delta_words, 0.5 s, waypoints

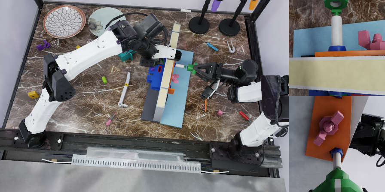R 217 756 435, -97 0 24, -7 -95 -29, 45. L 78 746 462, 53 84 10, -21 25 -94, 16. Camera 926, 2 92 39, 100 -2 0

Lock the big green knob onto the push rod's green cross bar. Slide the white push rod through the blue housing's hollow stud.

R left 5 up 1 tipaway 1 close 12 L up 1 away 1 tipaway 1 close 16
